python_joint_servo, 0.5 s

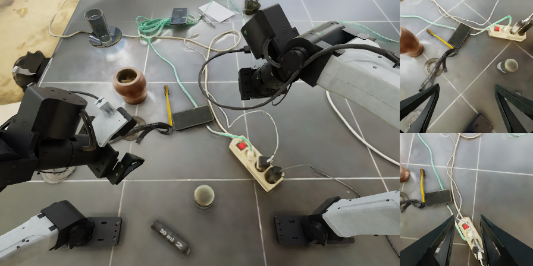R joints 34 87 80 -56 13 23, 324 -140 213, 50 6 -87, 13 -99 0, 45. L joints -36 46 48 -57 6 7, 167 169 190, 41 -42 -81, -70 -71 2, 98. Camera -29 -1 619, 48 -1 -88, -1 -100 1
right.servo_j([0.587, 1.515, 1.403, -0.982, 0.230, 0.405])
right.gripper.move(0.045)
left.servo_j([-0.628, 0.795, 0.840, -0.995, 0.101, 0.117])
left.gripper.move(0.098)

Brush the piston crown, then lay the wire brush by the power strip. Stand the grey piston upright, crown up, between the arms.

right.servo_j([0.846, 1.971, 1.641, -0.807, 0.373, 0.645])
left.servo_j([-1.194, 0.872, 0.479, -0.425, 0.059, 0.060])
